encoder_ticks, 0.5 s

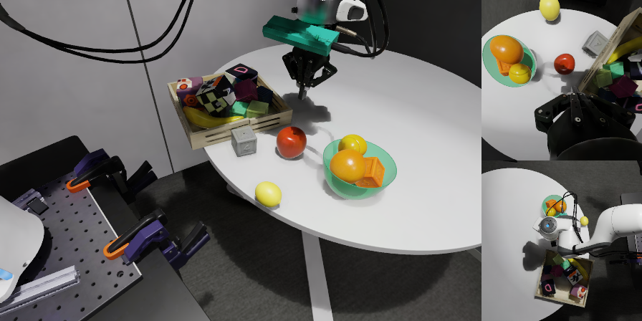R joints -3 35 -3 -103 3 138 -15, 649 -67 148, -1 0 -100, -14 99 0, 0. Camera 162 -397 498, 46 53 -71, 75 -66 1
2011,2445,2016,871,2082,3617,1873,0

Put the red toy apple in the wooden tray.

2000,2415,2016,811,2083,3650,1847,45
